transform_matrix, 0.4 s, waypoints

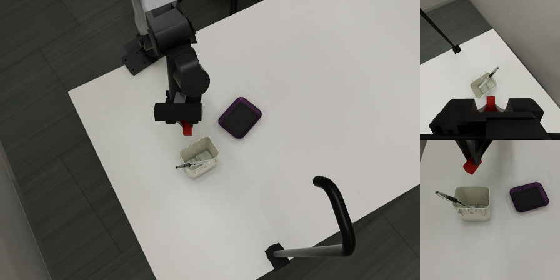R 296 -80 170, 51 -33 -80, -61 -79 -6, 17. Camera 569 -225 1041, -23 18 -96, 59 81 1
matrix: 0.613 -0.605 0.508 0.296 -0.512 -0.794 -0.328 -0.080 0.602 -0.059 -0.796 0.170; gripper: 0.017

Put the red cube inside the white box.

matrix: 0.891 -0.170 0.420 0.357 -0.226 -0.970 0.088 -0.080 0.393 -0.173 -0.903 0.183; gripper: 0.002
